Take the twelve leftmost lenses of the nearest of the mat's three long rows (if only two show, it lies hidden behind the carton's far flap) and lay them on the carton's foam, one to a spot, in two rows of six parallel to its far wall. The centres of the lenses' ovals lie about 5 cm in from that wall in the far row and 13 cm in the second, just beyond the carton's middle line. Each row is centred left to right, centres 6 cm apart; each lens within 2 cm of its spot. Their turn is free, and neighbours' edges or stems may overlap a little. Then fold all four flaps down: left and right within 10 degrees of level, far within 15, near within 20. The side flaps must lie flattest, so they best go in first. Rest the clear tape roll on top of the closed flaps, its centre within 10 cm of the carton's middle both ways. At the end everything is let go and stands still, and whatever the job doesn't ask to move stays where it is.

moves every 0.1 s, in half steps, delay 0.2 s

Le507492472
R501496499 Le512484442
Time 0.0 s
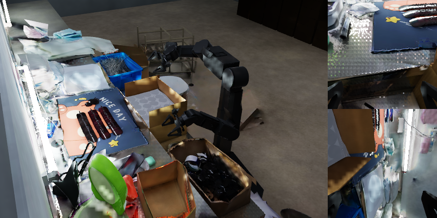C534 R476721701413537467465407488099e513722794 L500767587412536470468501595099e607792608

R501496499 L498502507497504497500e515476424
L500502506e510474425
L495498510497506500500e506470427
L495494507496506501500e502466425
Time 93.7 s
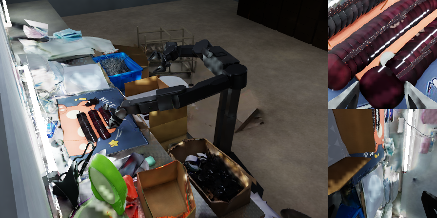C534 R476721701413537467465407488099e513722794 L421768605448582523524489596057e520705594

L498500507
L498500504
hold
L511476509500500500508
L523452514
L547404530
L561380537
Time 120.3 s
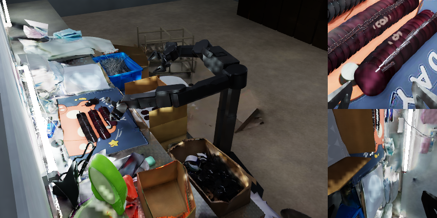C534 R476721701413537467465407488099e513722794 L420769621447579529527483595075e519705597

L498516486
L499506490
L499498496
hold
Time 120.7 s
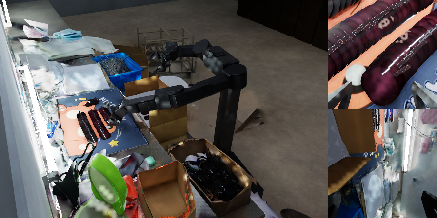C534 R476721701413537467465407488099e513722794 L418773618446579528525483596075e517709601

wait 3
L499506501499504501500
L499516501498506504500
L499524499
L504532496
L503518497500498500496
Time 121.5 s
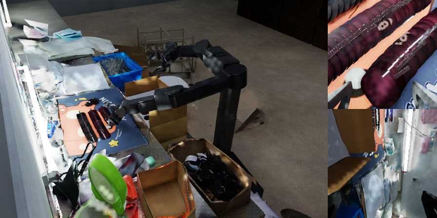C534 R476721701413537467465407488099e513722794 L418775618445578529528485595075e517710603

L501508499
L500500500500500500500
L500500500500500500500
hold
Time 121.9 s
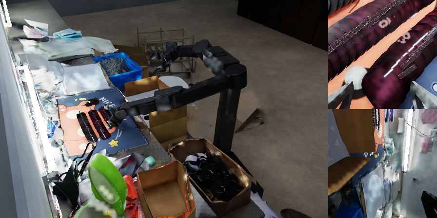C534 R476721701413537467465407488099e513722794 L418776618444578529527485595072e517711604

hold
hold
hold
hold
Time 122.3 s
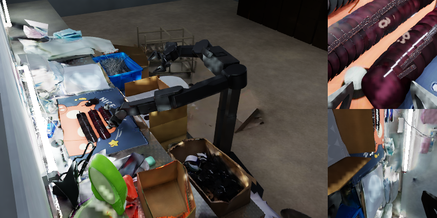C534 R476721701413537467465407488099e513722794 L418776618444578528527485595072e517711604

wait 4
L500504500501502499495
L501508501501502499495
L499510496500498497494
L500508497500498497494
L499506496500496500494
L503506500503498500494
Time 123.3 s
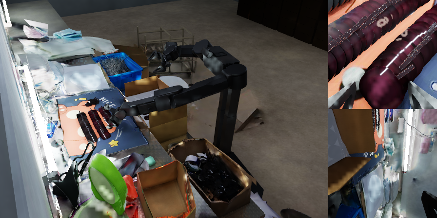C534 R476721701413537467465407488099e513722794 L417777618445578529528485595063e516712606

L504506502501502499494
L504504499501502499494
L500504489500496500494
L500504492500496500495
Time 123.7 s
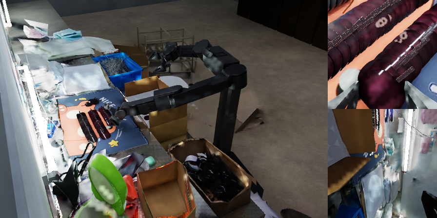C534 R476721701413537467465407488099e513722794 L418777619445578530529485594057e516712607

L503504497501500499495
L502490493500502500507
L498476486500500503500
L492460480500498506500
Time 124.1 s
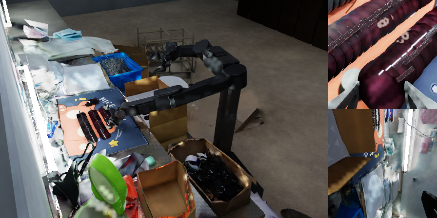C534 R476721701413537467465407488099e513722794 L417777619445578529528485595056e516712606

L488450478498500507500
L485444484497502508500
L482440492497500508500
L489458497498500507500
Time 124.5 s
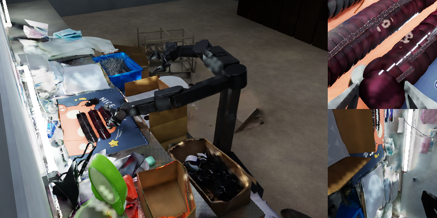C534 R476721701413537467465407488099e513722794 L417773615443577528528486595056e517710603

L493472498
L496482501
L496482501
L494482500
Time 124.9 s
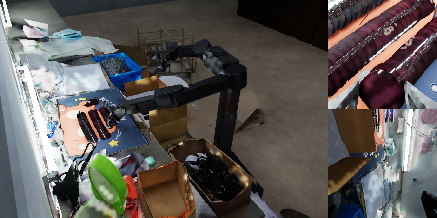C534 R476721701413537467465407488099e513722794 L416770615442577528527487595056e517708602

L496482501
L494482500
L497486500
L499494499
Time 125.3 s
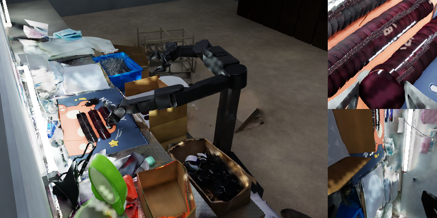C534 R476721701413537467465407488099e513722794 L416769615441576528528487595056e517708602

hold
hold
hold
L510478505500500500508
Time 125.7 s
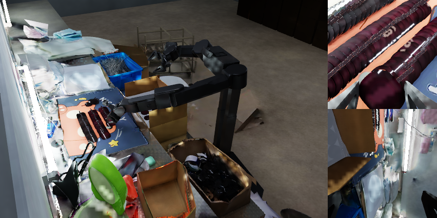C534 R476721701413537467465407488099e513722794 L416768615441576527528487595056e518705599

L521456511
L543414529
L558388545500506500500
L589394568495508491500
L611412577489504485500
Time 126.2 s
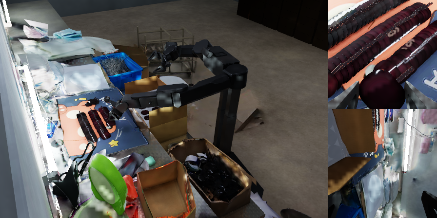C534 R476721701413537467465407488099e513722794 L422755613440577522523490597056e523696589

L638458580481500474500
L651492570473494468500
L656512563468494465500
L657514559468494462500
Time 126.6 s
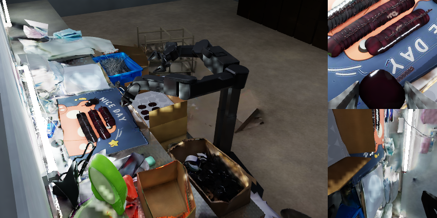C534 R476721701413537467465407488099e513722794 L445742621451587505512501599057e531679581

L649518556469492466500
L646528564469496469500
L634570554478502474500
L616598540487504482500
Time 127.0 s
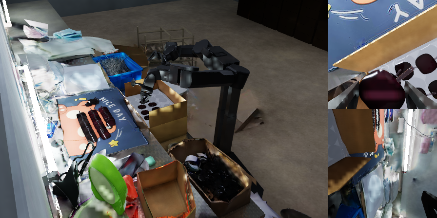C534 R476721701413537467465407488099e513722794 L474744628474594480501521598057e531671586

L598620527495502486500
L585630531501508486500
L565604527500506489500
L551578521500504492500
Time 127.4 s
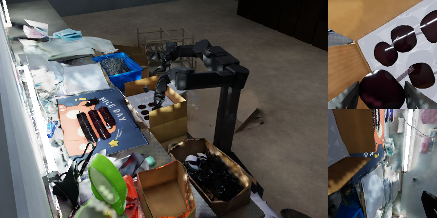C534 R476721701413537467465407488099e513722794 L491763631479594474501527596057e526679589

L530554518500506497500
L521542516500504494500
L512534513
L505530512
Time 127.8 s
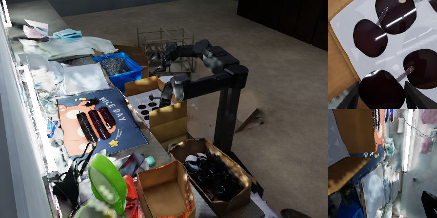C534 R476721701413537467465407488099e513722794 L497773633481595474502527596057e523690589

L504524510499502499514
L504518507499502499507
L501512507
L502510509
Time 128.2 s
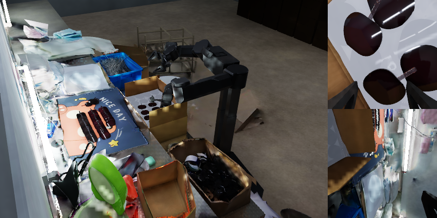C534 R476721701413537467465407488099e513722794 L498776633480595474503527596066e523693589

L502510509
L502510509
L501510504
L500506500
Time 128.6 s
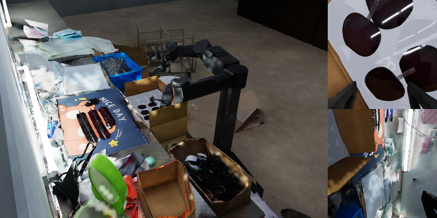C534 R476721701413537467465407488099e513722794 L498777634481595474504527596064e523693590

hold
hold
hold
hold
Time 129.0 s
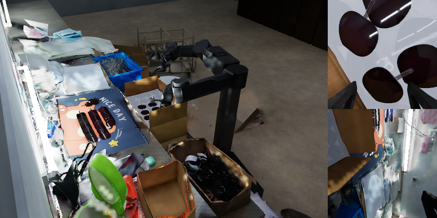C534 R476721701413537467465407488099e513722794 L498777634482595474504527596064e523691590

hold
L496478501
L492456500
L465414497
L442382493
L430360474502498509494
L442358466505500506494
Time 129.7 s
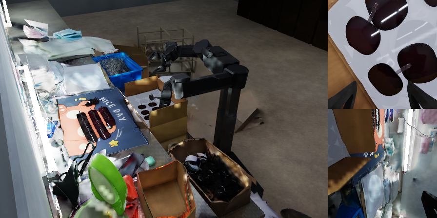C534 R476721701413537467465407488099e513722794 L494766634483595475507527596064e526682590

L500388426514504506477
L550418395522508507480
L600454387527514500471
L613472404526520498482e662512354
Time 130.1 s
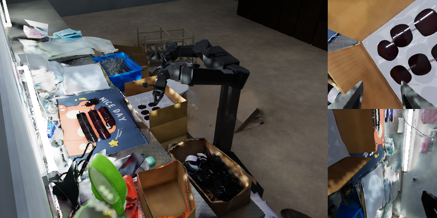C534 R476721701413537467465407488099e513722794 L491744622479597484512519598037e541666579

L597476425520518501481e648518389
L582480436517510501490
L557480456511510503488
L544484468508506503495
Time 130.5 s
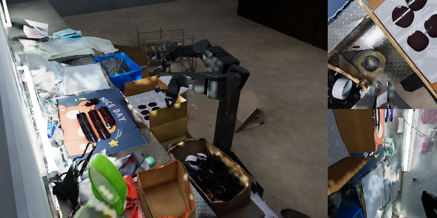C534 R476721701413537467465407488099e513722794 L509741606481598502524503597005e566668556

L526490481
L513490493
L507490502
L507492502
